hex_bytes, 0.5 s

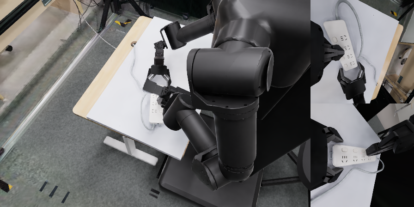R 10 957 650, -3 70 -71, -100 0 4, 84. L 19 907 553, -30 86 42, 33 -31 89, 0. Camera 976, -1 86 51, 100 1 0

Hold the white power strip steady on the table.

7FE7FE81880080080073E7FD7FB818800800800FFF
